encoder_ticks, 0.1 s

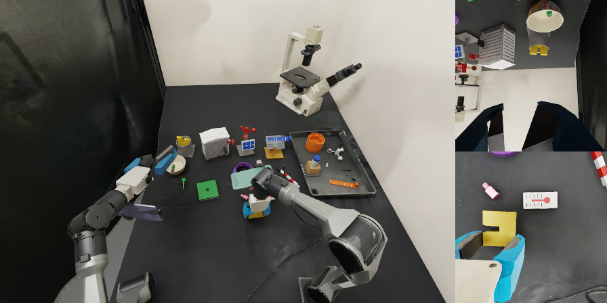R joints 40 90 -65 -11 59 172, 265 -109 37, 16 1 -99, 13 -99 1, 60. L joints 22 53 -57 -38 52 -4, 331 257 269, 87 -16 -47, 18 98 -1, 83. Camera -112 -6 858, 66 1 -75, 1 -100 -1
2507,3074,1311,1928,2721,4008,60,2299,2656,1397,1621,2645,2004,83

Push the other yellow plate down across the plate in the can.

2509,3063,1310,1926,2720,4015,50,2299,2656,1397,1621,2645,2004,85
